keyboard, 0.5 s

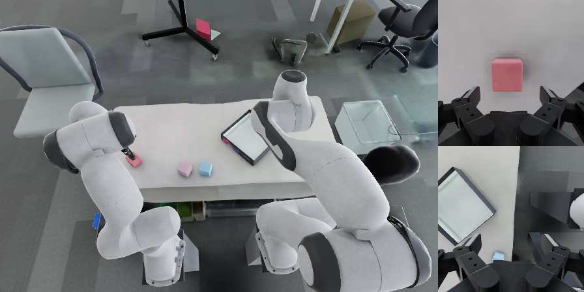R 199 806 505, -1 100 -2, 10 -2 -100, 85. L -517 1093 597, 0 100 0, 74 0 -67, 85. Camera 1209, -2 86 51, 100 2 0

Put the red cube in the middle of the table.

L> f6 w3
